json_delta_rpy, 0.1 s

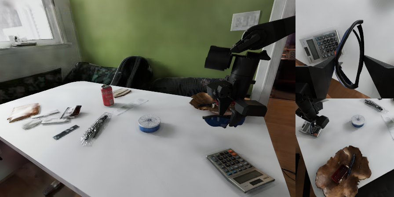R 317 144 123, 8 11 -99, 81 -59 0, 55. Camera 156 582 378, 73 -56 -40, -62 -78 -5

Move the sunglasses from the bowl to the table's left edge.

{"arm": {"position": {"x": -11.1, "y": 25.4, "z": -1.6}, "rotation": {"roll": -0.1, "pitch": -0.1, "yaw": 0.8}, "grip": 0.60}}
